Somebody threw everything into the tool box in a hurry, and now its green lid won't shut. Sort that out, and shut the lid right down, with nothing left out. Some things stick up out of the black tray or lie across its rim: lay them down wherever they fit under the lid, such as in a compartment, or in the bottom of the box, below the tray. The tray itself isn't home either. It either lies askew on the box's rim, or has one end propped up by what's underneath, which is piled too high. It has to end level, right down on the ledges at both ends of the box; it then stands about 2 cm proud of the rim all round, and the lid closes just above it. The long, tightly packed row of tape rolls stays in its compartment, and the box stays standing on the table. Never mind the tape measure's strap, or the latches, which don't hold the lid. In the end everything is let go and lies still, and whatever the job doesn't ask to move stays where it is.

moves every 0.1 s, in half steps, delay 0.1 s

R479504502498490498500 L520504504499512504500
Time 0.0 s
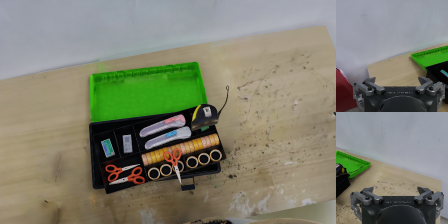C571 R613712333452557567580496560103e619681198 L384707282514555582598505481102e438682159

R459508503497480493500 L539508507499524508500
R428514505496468489500 L555514510498534510493
R407518505496458487500 L563516512498538510493e448456484
R395518505496452487494 L577518514496546511489e429444487
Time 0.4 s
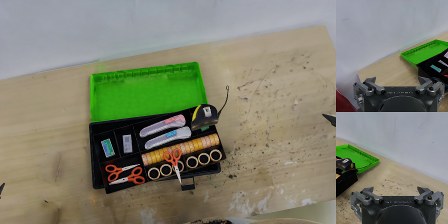C571 R602714334445561557568493573102e624679203 L393708285526556579592511462099e433680159

R397520505494452487494e575462577 L587524514495554515492
R399520506494454487493e577456591 L593522515497556516490
R401522506495454485500 L593522515497556516493e412448526
R401522506495454485495 L594520517497556516490e398436536
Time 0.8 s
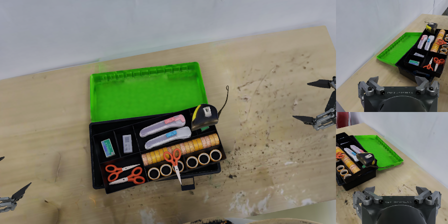C571 R578718335435570531535491593095e639671223 L413713289549563561565520427086e415669162

R403520507495454485500 L595522515495556515492
R403520507495452485500 L595520515497558516489
R403520507495452485500e509474650 L593518515499558516493
R405520509495454485495e479500647 L593520513497558516490e396414609
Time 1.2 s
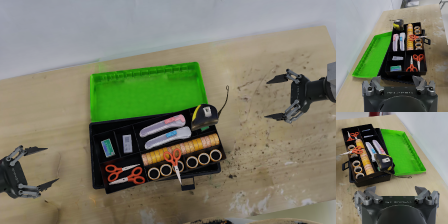C571 R556723336436577505500493600092e643668250 L433717293561570535527524407074e395657177

R407520509495454485495 L593520515497556518493e391380637
R405526509496462489495 L587522512497556518489
R405532509497468493500 L588522508497558518492
R425546498499478496500e457512567 L595524514496562520490e529636642
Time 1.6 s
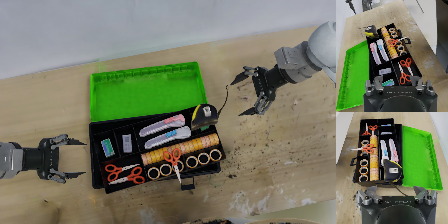C571 R540728337445582487474497597087e636672272 L449720296562577513492523403065e381647199

R442552495498490498500e476498544 L611516529499566518493e546636667
R471546491 L606512530499564516490e536566681
R479532492 L595514526499558514493
R492516499 L582520521499556518490
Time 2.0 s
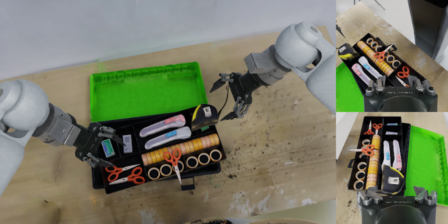C571 R529737336447583483467498594087e629673281 L473725300549585483443517419053e389663236

R498506498e510480510 L584520520497558518492e540436682
Re514472513 L582520519497556518489e563428678
R506504501 L577522522498554520492
L575534514499552518491
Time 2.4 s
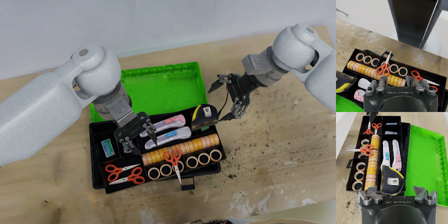C571 R528738336447583483467499594087e630671282 L493729303527590465414507450041e401654269

L574546508497550516494e616460619
Re509480508 L546560492498530512495e580478572
Re510478510 L523566486501512506500
R504502501 L503554482
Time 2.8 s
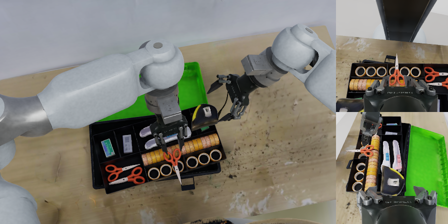C571 R528738336447583482467499594087e631670283 L504738303512591460404500472035e417649288

L507532483
L501514496e504476511
L500506498e504472513
L497500504
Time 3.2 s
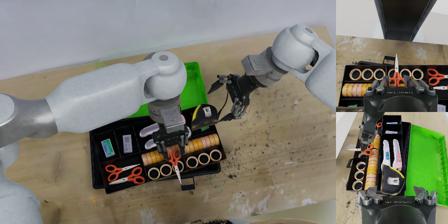C571 R528738336447583482467499594087e631669283 L505744300511591460404500473035e419649288

hold
hold
hold
hold
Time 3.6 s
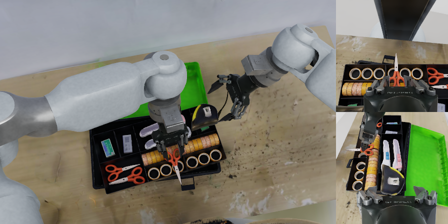C571 R528738336447583482467499594087e631669283 L505744300511591460404499473035e419648289

hold
R493510495
R488520488502502498500
R479532484 L501516492e506474511
R473536481 L505532485e508474514
R478530488 L499534484
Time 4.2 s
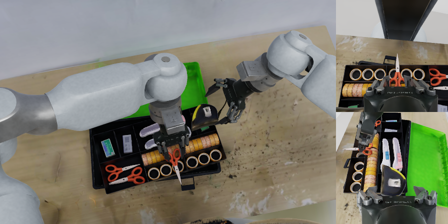C571 R525743334447584484468498595087e630671283 L506747299511591460404500473035e420646290

R485522493 L499532484500500498500
R492512499500500500460 L500518490500500498465
R496506497500500500460 L497506493500500500465e501490504
R500502498500500500460 L500500500500500500477e503486507
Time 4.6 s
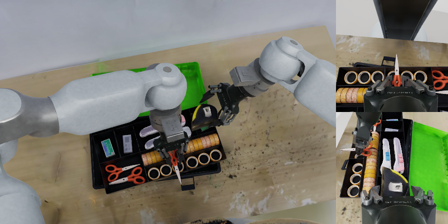C571 R523746333447584484468498595070e628673283 L506751297512591460404501473021e420646290

R500502500500500500460 L498500500500500502481
R500502500500500500460 L498500498500500500481
R500502500500500500460 L498500500500500500481
hold
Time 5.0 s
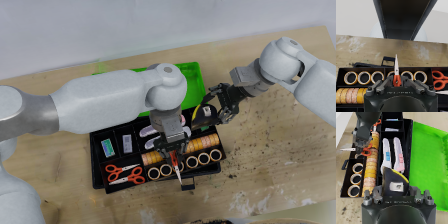C571 R523746333447584484468498595064e629673283 L506751297512591460404501473019e420644291

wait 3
R500486500 L500480500
R500468500 L500462500
R503452494500506500490 L486456501500482500490
R503442492500510500490 L472462497500464500490e440462471
R507456485500510502490 L458480496500452498490e423470453
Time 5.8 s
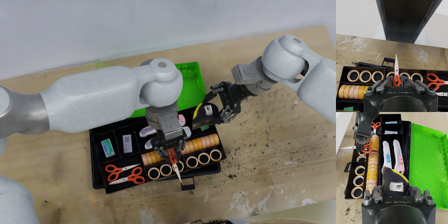C571 R524740332448584485471499596064e630671282 L504744297516591461407500464019e415641288

R505468483500512502490 L455494492500450498490
R506484489500508500490 L450502487498446500490
R499488494 L454500485498446500490
R498492500 L455498490498446498490
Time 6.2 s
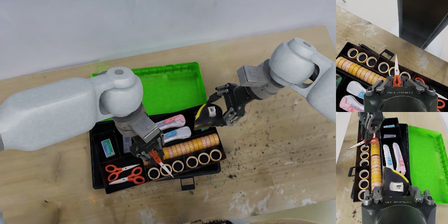C571 R526736330447584488477500597064e634669279 L493743298530591471428501430019e399638275

R498492500 L457498490500446498490e434516404
R498492502 L455498490500446498490e441518400
R498492502 L457498488498446498490
R498494502 L457498492498446498490
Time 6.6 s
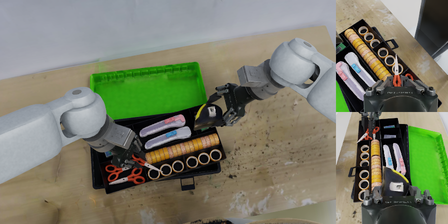C571 R525736330447584488477499597064e634668279 L480743297541591488468501405019e385639253

R498496500e505490505 L457498492500446498490
Re505488505 L455498492500446498490
L455498490498446498490
L459510490498452498490
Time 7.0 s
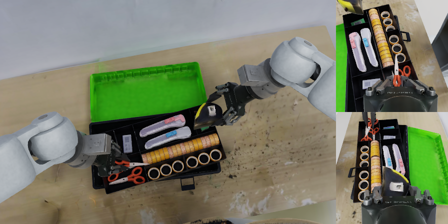C571 R525735330447584488477499597064e635668279 L471743297543590503504502400019e379638237

L465520491500460500490
L481524492498478500490
L497524495
L500516502
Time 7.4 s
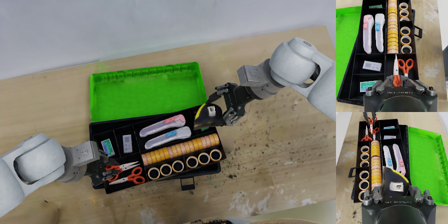C571 R525735330447584488477499597064e635667279 L464747296542590513527501404019e377637228

L500508498
hold
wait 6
L500510500
L500520500
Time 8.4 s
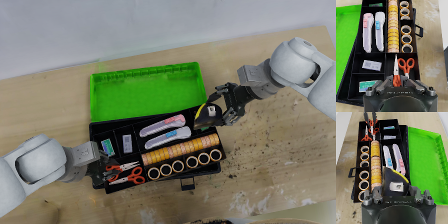C571 R525735330447584488477499597064e635667280 L465749296542590513527501404019e377638229

L500528500
L500532500
L498528500
L498522500
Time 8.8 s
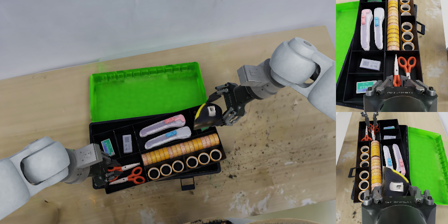C571 R525735330447584488477499597064e635667280 L465754296542590513527501404019e378640230

L498510502
hold
hold
hold
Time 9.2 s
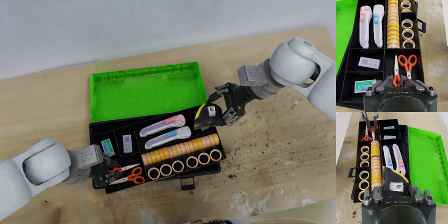C571 R525735330447584488477499597064e635667280 L465756296542590513527501404019e378641231

L500500500500500500514
L500500500500500500508
L500500500500500500506
hold
hold
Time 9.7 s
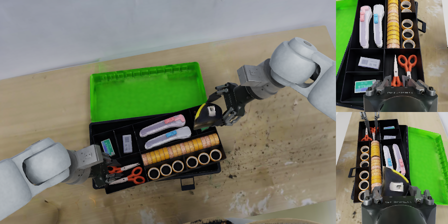C571 R525735330447584488477499597064e635667280 L465756296542590513527501404027e378641231

hold
L500480500
L500462500
L507440505
L513428506
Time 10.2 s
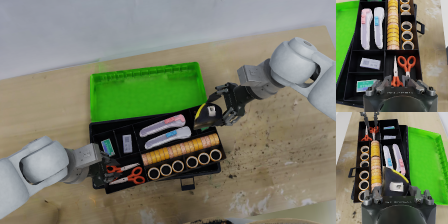C571 R525735330447584488477499597064e635667280 L465752296542590512527501404027e378639230

L547444519503500494514
L576470528504500489513
L596484532503502486523
L597488536502500488517
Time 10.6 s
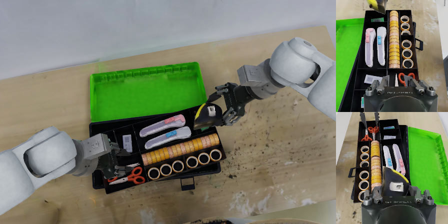C571 R525735330447584488477499597064e635667280 L476742300547587514527501404040e379640234

L581502533504500491517
L563516524503500492510
L536522513501500496506
L521518508
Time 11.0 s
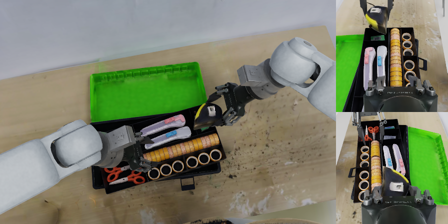C571 R525735330447584488477499597064e635667280 L492744306553584515526501404059e383647244

L505512505
L502504500
Le501494506
hold
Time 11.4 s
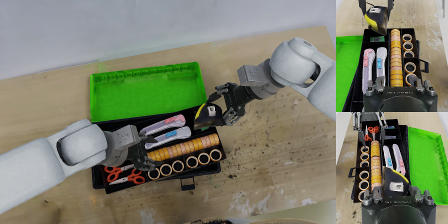C571 R525735330447584488477499597064e635667280 L493745306552584515527501404060e384649246

hold
hold
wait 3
L506510501
L511520504
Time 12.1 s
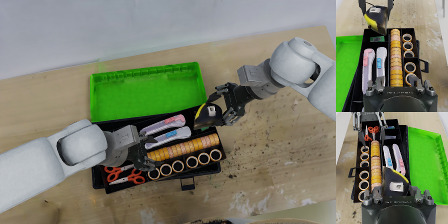C571 R525735330447584488477499597064e635667280 L493746307552584516527501404060e385649247

L518530503
L517536505
L514530503e513502527
L508522503e509492526
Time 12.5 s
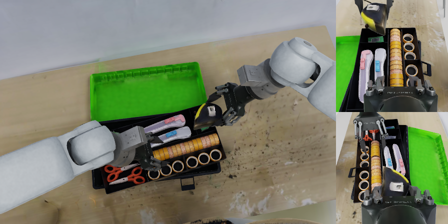C571 R525735330447584488477499597064e635667280 L497751307553584515527501404060e387652250

L501510504500500502460
L498504502500500500460
L496500501500500500460
L496502499500500500460
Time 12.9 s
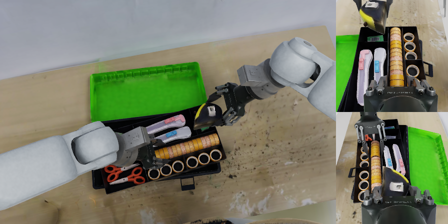C571 R525735330447584488477499597064e635667280 L498753308553584515527501404047e388651253

L498502500500500500460
L498502500500500500460
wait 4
L498490502
L498478502
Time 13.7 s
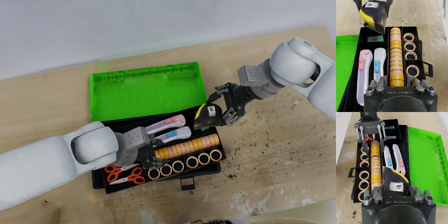C571 R525735330447584488477499597064e635667280 L498753308553584515527501404047e388651253

L487470502
L483464503
L457472502502504498490e478456478
L437482499502506498490e472452464
